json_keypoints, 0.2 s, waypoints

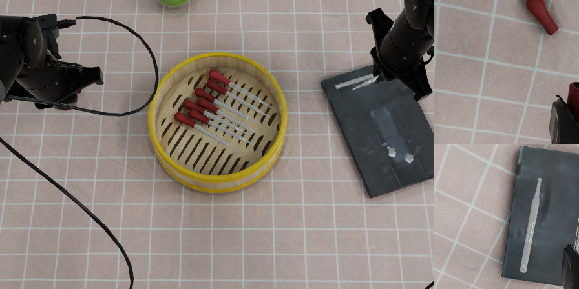R 384 -245 79, 7 4 -100, -91 -41 -8, 5. L 360 244 78, 10 -4 -99, 13 -99 6, 10. Camera -14 6 865, 35 1 -94, -3 -100 -2
{"right": {"points": [375.7, -249.4, 198.6, 395.6, -239.9, 80.0, 372.8, -250.1, 78.0]}, "left": {"points": [347.6, 249.5, 197.1, 362.2, 229.5, 78.7, 358.1, 259.4, 77.0]}}

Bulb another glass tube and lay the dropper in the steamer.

{"right": {"points": [342.0, -247.4, 237.5, 374.5, -215.9, 125.9, 359.4, -227.6, 120.0]}, "left": {"points": [315.6, 241.9, 247.7, 352.0, 204.6, 139.2, 344.0, 221.7, 132.5]}}
